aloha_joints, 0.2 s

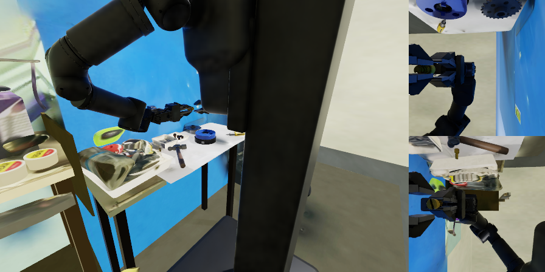R joints 98 -115 -43 -100 57 -22 -62, 257 -156 198, 3 100 0, 0 0 100, 28. L joints -52 42 -100 -104 129 15 -26, 261 -96 196, -4 -100 0, 0 0 100, 13. Camera -402 537 393, 62 -70 -35, -75 -66 0
[-0.909, 0.739, -1.745, -1.808, 2.249, 0.265, -0.453, 0.12, 1.706, -1.998, -0.759, -1.747, 0.996, -0.380, -1.079, 0.27]

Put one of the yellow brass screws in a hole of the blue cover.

[-0.909, 0.739, -1.745, -1.808, 2.249, 0.265, -0.453, 0.00, 1.709, -2.000, -0.763, -1.763, 0.988, -0.366, -1.058, 0.26]
